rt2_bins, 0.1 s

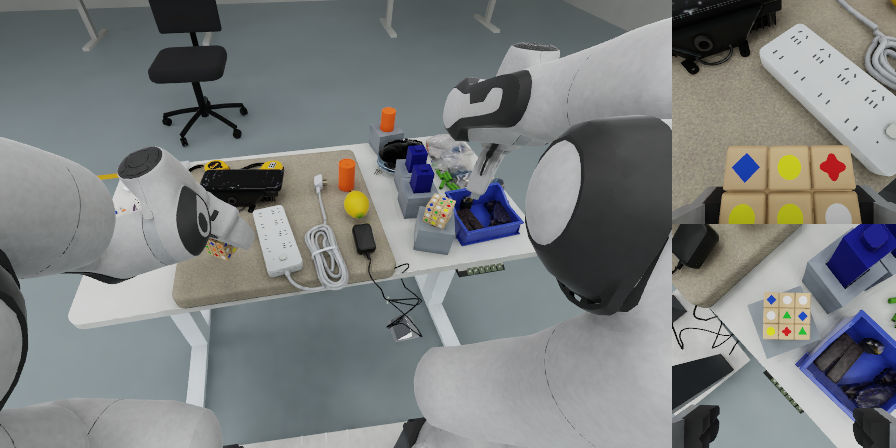R 436 -397 239, 0 0 -100, 77 -64 1, 77. L 417 191 156, 29 -16 -94, -50 -87 0, 56. Camera -119 -2 728, 69 -8 -72, -12 -99 0

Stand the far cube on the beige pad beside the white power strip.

0 128 128 128 128 128 128 0 126 128 123 128 128 128 91
